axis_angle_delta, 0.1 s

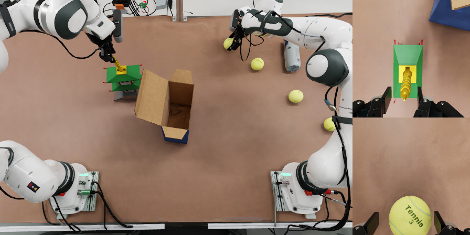R 751 -280 38, 7 38 -92, 98 -22 -1, 88. L 463 293 320, 0 -9 -100, -100 -9 1, 45. Camera -81 21 1039, 35 1 -94, 0 -100 -1

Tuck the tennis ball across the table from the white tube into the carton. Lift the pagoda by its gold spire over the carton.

right position: 0.6 0.2 -1.3; rotation: -0.82 -0.52 0.24 0.8; gripper: 8.9
left position: 0.0 -0.4 -3.2; rotation: -0.68 -0.73 -0.06 1.1; gripper: 4.5
